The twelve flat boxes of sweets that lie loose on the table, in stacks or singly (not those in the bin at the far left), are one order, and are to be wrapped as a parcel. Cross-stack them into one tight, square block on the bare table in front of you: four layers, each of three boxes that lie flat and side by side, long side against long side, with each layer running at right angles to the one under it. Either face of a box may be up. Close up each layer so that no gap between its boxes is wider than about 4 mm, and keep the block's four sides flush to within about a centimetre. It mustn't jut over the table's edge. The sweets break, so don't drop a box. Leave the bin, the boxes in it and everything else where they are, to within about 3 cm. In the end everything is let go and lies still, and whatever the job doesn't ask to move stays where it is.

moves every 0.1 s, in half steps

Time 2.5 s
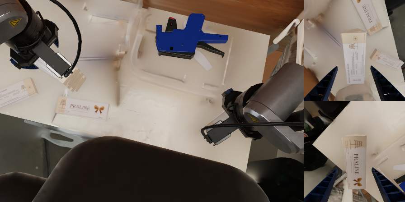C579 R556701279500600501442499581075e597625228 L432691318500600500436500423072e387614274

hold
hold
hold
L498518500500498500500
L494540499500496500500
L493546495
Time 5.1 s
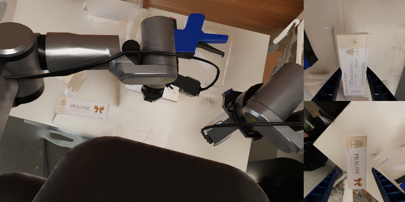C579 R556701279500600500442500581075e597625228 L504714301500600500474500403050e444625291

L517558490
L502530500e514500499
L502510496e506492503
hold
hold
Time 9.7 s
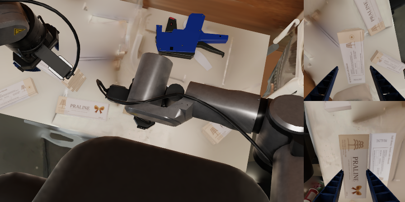C579 R501717286500600500524500597046e557627261 L431696318500600500438500421070e389595282

R502516500500500500507 L502518500500488500500
R502532500 L502534500500478500500
R502536496 L500540498500486498500
R498532496e488500503 L498536498
R498524496e489494507 L498522498500498500473
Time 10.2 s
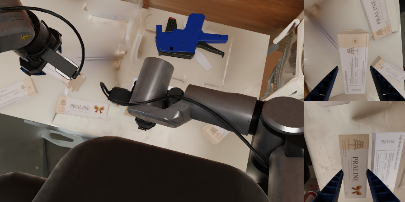C579 R502724285499600499525501597048e555628260 L432704318500600501446501416064e390599282

R500516500 L498508500500498500473
R498506500502500500514 L498502502500498500460
R498502498500500500511 L498500502500498500460
R496498498514498497507 L502494500500502500460
R496494498527498493500 L504486498500504500460
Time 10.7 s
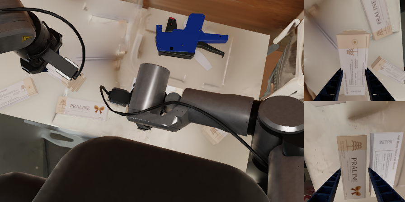C579 R501724287502600508526492596059e555628261 L432704317500600500445500416044e391599282

R495492492531496491500e496494504 L507482493500510500460
R497492494533498491500e488496505 L510482495500514500490
R499494506523496494500 L516482494500518500490
R501498514512496497500 L517484492500520500490
R506498521506498497500 L519486490502524500490
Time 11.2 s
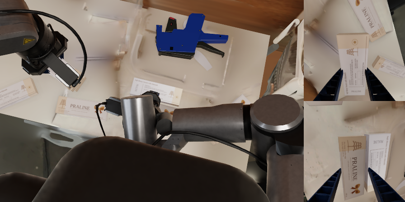C579 R502723288507596528524471593059e554627262 L436700314501600500432500426044e391597283

R506500517 L521486488502526500490
R501490508 L526488483500532500490
R498482498496500500500e499478514 L530488481500538502490
R506462495496496500511e512462519 L549488469500558500490e511514507
R518446500498490498511 L564488457500576500490e517520512
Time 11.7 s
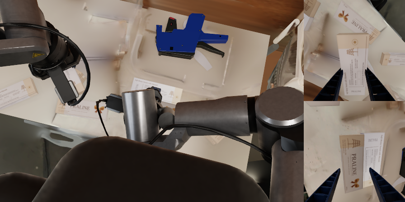C579 R502719289506596526523473594064e555623264 L443697310500600500411500455045e392598284

R556442494491472495506 L571492452500580498490
R584442491487456493500 L570494455500580498490
R595454490487456493500 L568498455500578500490
R591468487487458493500 L568500455500580500490
R587480487487460495500 L568504455500580500490
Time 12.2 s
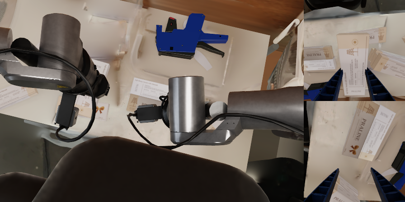C579 R524707285504599516483485597069e576606262 L463697296500600500407500536045e403602291

R583486487488462497500 L568506455502578500490
R581490488490464497500e566478457 L567510453500580500490
R577492488490466497500e561486451 L568512455500580500490
R571498483488468499500 L566516457500578500490
R567498489490468501500 L564520457500576500490
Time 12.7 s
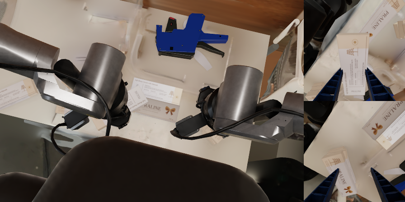C579 R543705282501600506449495586069e590599252 L481700283500600499457501590045e420608296

R571500489490470501500 L564528459502574500490
R571502491492470501500e538494456 L564534459502574500490
R554508492494480501500e527508465 L560552460500572500490e585518501
R533512493494490501500 L556566462500568500490e584528493
R514506497498494500500 L532560479500540502490
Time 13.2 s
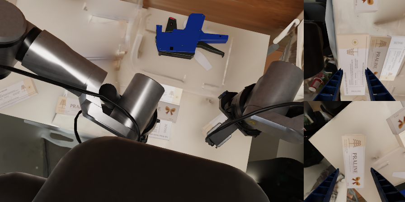C579 R556706280500600500433500574069e597597245 L497713273500600499520500598045e439614297

R504502500 L515550490500516500490
L502530500
L500508498
hold
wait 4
L502516502500500500509
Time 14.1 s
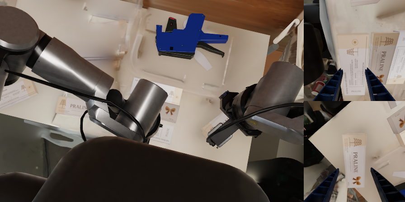C579 R556706280500600500432500574069e597597245 L498718273501600500525500597045e442617295

L504530504
R500516500 L500534500
R500534500500498500500 L498530498
R500540498 L496524498
R500536500 L496518498e495522490
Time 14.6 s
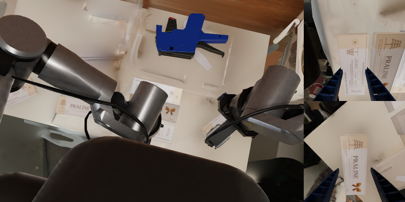C579 R556712280500600500432500573069e596601246 L498725273501600500525500597046e443621293

R500522500500500500473e497526494 L498508498500500502514e493518493
R502508500500500500473e501518492 L500502498500498502514
R500500500500500500460 L500498498514498497510
R502498502500500500460 L500492500527500493500
R498492502500500498460 L497492490531502493500
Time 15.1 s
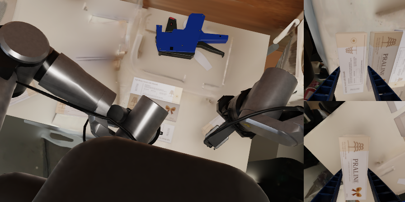C579 R556714279500600500432500573051e596603245 L499724274504599514523485596059e444624292

R496486502500498498460 L497494492533502493500
R484482506500494500490 L500498504522502496500
R475482509500492502490 L502500518510502497500
R467484509500490502490 L503500526
R463484510500490500490 L500500522
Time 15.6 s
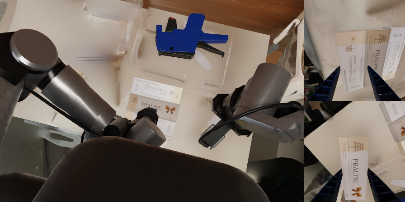C579 R552711280500600499428501569051e594603248 L500723277508596528524471593059e445626291

R449486513500486500490 L497492510498498502500
R439486514502482500490 L496482502
R410488519502474500490e454526539 L477474506496498500511
R386488524500466502490e435534549 L455470513492498501511
R372494523500464504490 L414474525486496503506
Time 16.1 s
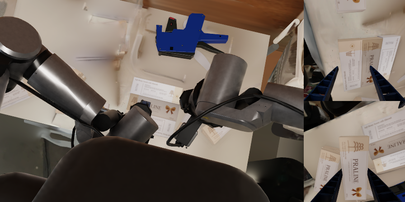C579 R530708284500600500414500551051e582608257 L493718279507597522523477594069e437620293

R378500525500464500490 L386478530482494504500
R378508525500464500490 L369488538483492506500
R378514525502466500490 L369494534483492506500e363456478
R415520517502476500490 L367500534483490506500e370462463
R451524509500486500490 L368504530478488504500
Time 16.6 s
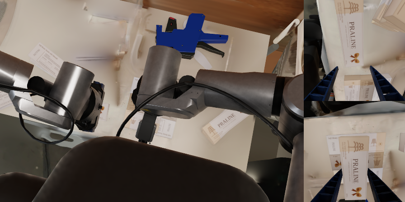C579 R503712289500600500403500526051e560613267 L461716287502600505520495598069e407608292

R483516506 L402508526486490503500
R492506499 L436512521494492505500
L470508503e478504484
L486504501e485508488
L496502498
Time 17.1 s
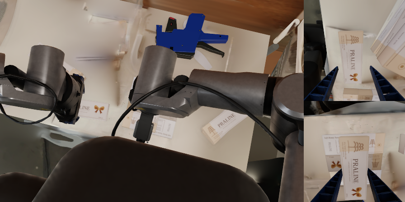C579 R502713289500600500403500524051e557615267 L450717290500600500516500599069e399604288

hold
hold
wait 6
R502512500 L501516494
R502524500 L503534490
R504528498 L505540487
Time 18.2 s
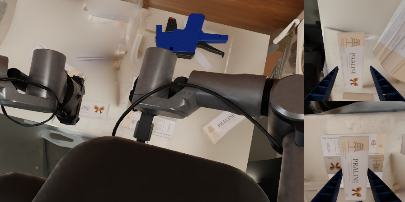C579 R502716289500600500403500524051e557616267 L450721289499600500516500599069e399607287

R502524498 L501536494
R500520500 L502522498498500498473e497522490
R500516500 L502508496498500498473e493514491
R500508500500500500520 L504502498500498498460
R502502500500500500520 L502500500500500500460
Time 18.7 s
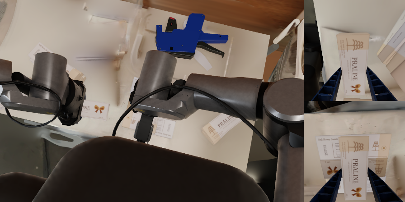C579 R502720289500600500403500524060e556618266 L450725289500600499515500599049e399610286

R502490500500500500516 L510476499500490500460
R502482500 L518450500500480500460
R510462501502504500500 L543444508502460498460
R518446500502508500500 L560450512502440500490
R558436494500520500500 L569462507502436498490
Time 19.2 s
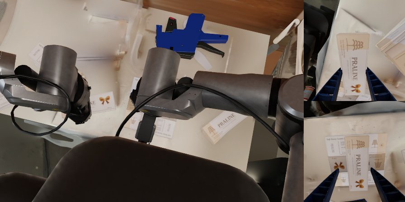C579 R505712288500600500404500529069e562613266 L458715290499600500477500597047e402610288

R593434488500532500500 L571472507502438496490e533534507
R617452486502540498500 L569482505500436498490e539540506
R621468481502542500500 L569486505500432498490
R626486477500542500500 L569490507500434498490
R626498479500544500500 L567494507500434498490
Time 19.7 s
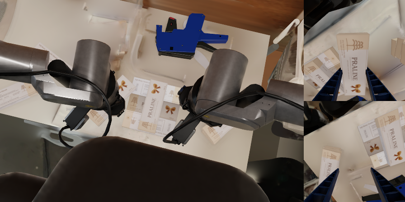C579 R535703283500600500421500562069e586605255 L474711292500600500423500564047e413618290

R624516479500544500500e578502419 L567498505500434498490
R622530477500542500500e568512417 L567500505500436498490e564514513
R580540480498530500500 L551506503500454500490e554500515
R545542489500516500500 L535508504502474500490
R516524496500506500500 L516506500500488500490
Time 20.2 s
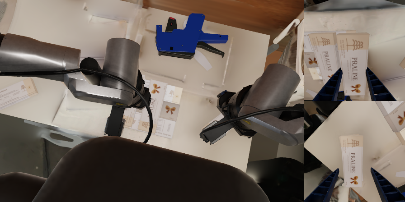C579 R555711280499600500439499580069e598606242 L486712293500600500403500525047e424622292

R510508495 L506500501
hold
hold
hold
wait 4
L500516498500500500507
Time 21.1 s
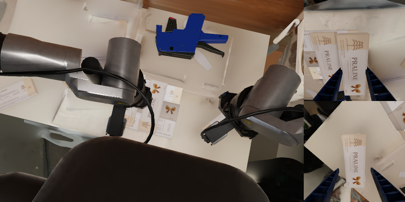C579 R556711280500600500440500580069e598607241 L487712293500600500403500524047e425622292

L500532498
R500518500 L498538496
R498536500 L498534496e508500501
R498542496 L498524496e509492505
R500540496 L498516500
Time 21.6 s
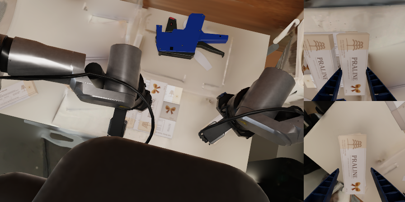C579 R556716280500600500440500580069e596610242 L486719293500600500403500525048e427623292

R502524496500500500473 L500508500500500500514
R500510496500500500473 L500502498500500500512
R500502498500500500460 L500496500496500484507
R500502498500500500460 L500492500493500471500
R498494498500498502460 L492492503493498469500
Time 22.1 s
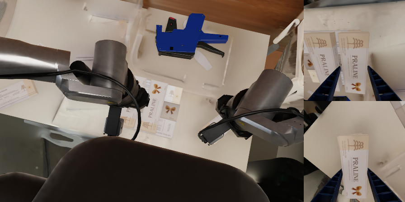C579 R556719280500600500440500580051e595611242 L488718293514599497404515525059e419622291

R496488498500498502460 L496494498491498467500
R490482501500496500490 L506496495494498477500
R486478503500494500490 L515500492497498488500
R477476506500490500490 L523498492497500494500
R471478507502486500490 L517500494
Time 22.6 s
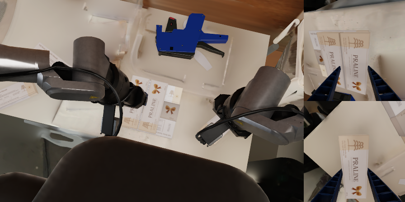C579 R553715280500600500435501576051e595610244 L490718292529596493407529524059e411622288

R457478509502478502490e487506513 L506492497500500502500
R449480509500474500490 L498484500
R417482515500462502490 L484462506500492504511
R395482519502448502490 L471446513497484506511
R387490518500446500490 L437442531493464511506
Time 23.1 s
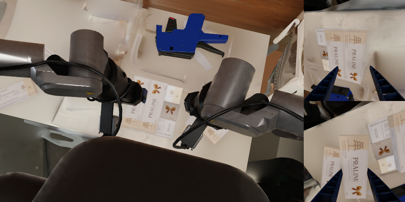C579 R533710283500600500413500549051e586612253 L486709294525597493404526513069e408617289

R389498518500446500490 L400444547492442515500
R417504515500460500490 L381460555492432519500
R450510507500476500490 L379472555492430519500e441472472
R480508504500490498490 L377484553494428519500e446480467
R494502501 L375490553496426519500
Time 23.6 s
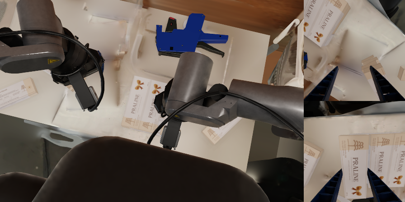C579 R518712285500600500403500525051e573615261 L459701306513599498410511457069e395608284

L375496551498428518500
L373500553500426518500
L405508538499446512500
L436512525501466508500
L471508509500482504500
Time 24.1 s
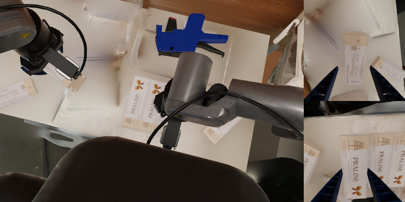C579 R518711285500600500403500525051e573615261 L433701317500600500445500416069e389603280

Re500490504 L488502503
Re500490504
hold
hold
hold
R500516500 L496518500500512500500
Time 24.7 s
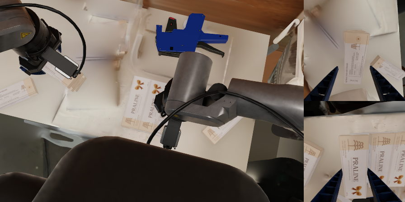C579 R518712286500600500403500525051e573614261 L432702318500600501445501417069e389604280

R502532500 L496536500500524500500
R504536498 L497542494498514500500
R502532498 L499538494
R500524498 L502522498500502500473
R500518498 L502510498500502500473
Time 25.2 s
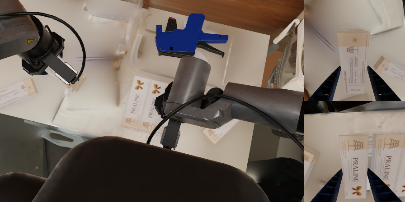C579 R518719285500600500403500525051e572617260 L431709318500600500438500421054e390607280

R500508500500498500514 L502502498500500500460
R502502500502498500509 L502500498500500500460
R502498500505500514506 L517488494500518500460
R500494498507500527500 L535476490500536500460
R506492497507502533500 L563474487500562500460
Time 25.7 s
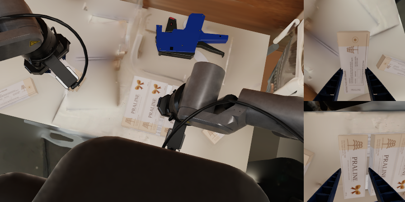C579 R517718286486599504404486524059e578617256 L436706317499600500424500435045e391607281

R504492498508502535500 L581480484500582500460
R494496501504502524500 L590486479500586498490
R480498504501502512500 L586488479500586498490
R473498507e492518497 L586492479500586500490
R477500506e488518499 L588494481500584500490e553518527
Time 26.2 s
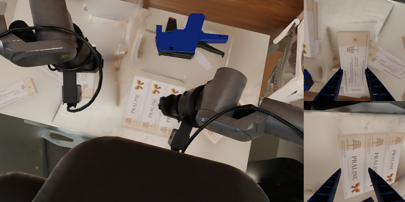C579 R514717286472596507407471524059e585618250 L458703312500600500400500510045e402609288

R490492501 L588496479500584500490
R500482500500500498500 L586498481500584500490
R532480497495510492511 L583500481500582500490
R558482494493522489511 L581500482500580500490
R601488487488536483506 L581502482500580500490
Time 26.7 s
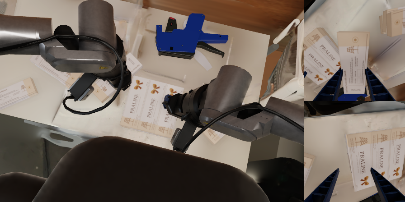C579 R522714285478597505409478536069e588616249 L480703307500600500437500578045e418612294

R631492480486548479500 L581502482500578500490
R647502479487554475500e545488451 L577504482500576500490e572490517
R642508477487552475500e537498452 L577508482500576500490e574490512
R603516481492538483500 L573512484500574500490
R567520489497524488500 L573514482500572500490
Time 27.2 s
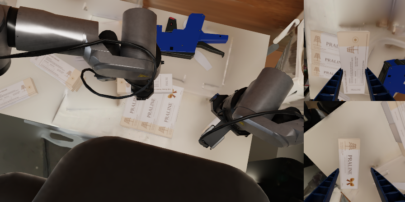C579 R553715280498600501429498571069e596613240 L499705302500600499505500600045e436612297

R531512493497512494500 L553518486500550500490
R514504497 L535520490500530500490
R504502498 L514512497500514500490
L506502497
hold
